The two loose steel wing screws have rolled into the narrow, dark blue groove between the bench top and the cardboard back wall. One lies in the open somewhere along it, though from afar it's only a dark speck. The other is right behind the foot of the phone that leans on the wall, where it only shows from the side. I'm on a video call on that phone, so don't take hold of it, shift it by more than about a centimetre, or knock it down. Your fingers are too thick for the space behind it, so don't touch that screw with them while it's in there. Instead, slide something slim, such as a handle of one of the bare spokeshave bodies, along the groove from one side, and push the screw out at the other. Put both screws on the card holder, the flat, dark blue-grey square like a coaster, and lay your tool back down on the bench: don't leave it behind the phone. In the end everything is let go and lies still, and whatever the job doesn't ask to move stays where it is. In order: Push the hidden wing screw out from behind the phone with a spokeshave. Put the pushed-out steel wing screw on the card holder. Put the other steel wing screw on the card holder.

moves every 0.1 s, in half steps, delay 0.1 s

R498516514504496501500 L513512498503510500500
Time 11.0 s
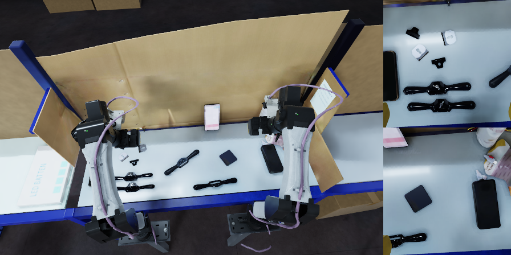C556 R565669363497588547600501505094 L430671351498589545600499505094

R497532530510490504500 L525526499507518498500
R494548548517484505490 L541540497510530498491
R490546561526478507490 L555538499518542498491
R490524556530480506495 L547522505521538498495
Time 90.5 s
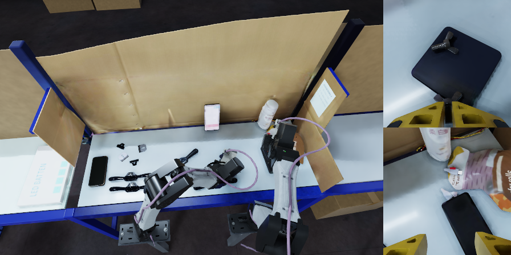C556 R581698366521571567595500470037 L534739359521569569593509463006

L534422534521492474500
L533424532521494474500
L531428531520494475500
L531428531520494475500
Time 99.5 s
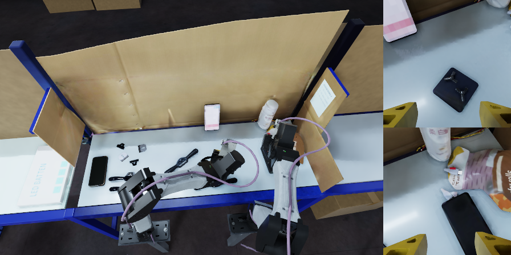C556 R581698366521571567595500470037 L532709356527560576594501466049

hold
hold
hold
hold
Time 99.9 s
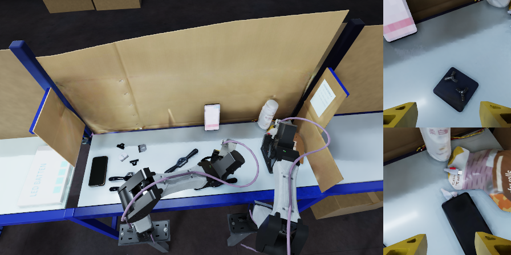C556 R581698366521571567595500470037 L532709356526560576594501466049

hold
hold
hold
hold
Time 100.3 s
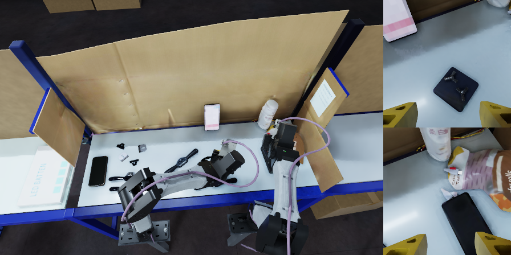C556 R581698366521571567595500470037 L532709356526560576594501466049

done
